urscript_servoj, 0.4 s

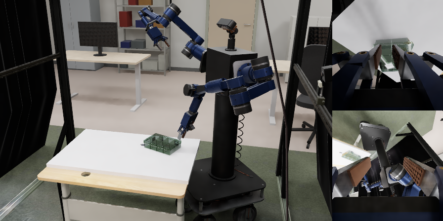R joints 41 69 82 21 135 -21, 168 -573 510, -39 59 -71, -92 -28 28, 66. L joints 10 45 -114 109 -49 -31, 318 120 103, 20 -34 -92, 86 50 0, 23. Camera 980 1676 882, -32 -88 -34, -94 34 0
servoj([0.7217, 1.1985, 1.4368, 0.3629, 2.3595, -0.3713]) # right
rq_move(32) # right
servoj([0.1672, 0.7932, -1.9936, 1.9101, -0.8552, -0.5362]) # left
rq_move(179) # left

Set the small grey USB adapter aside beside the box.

servoj([0.7933, 1.1941, 1.4870, 0.3827, 2.3147, -0.3759]) # right
servoj([0.1423, 0.8635, -1.9095, 1.8735, -0.8716, -0.5231]) # left
rq_move(173) # left
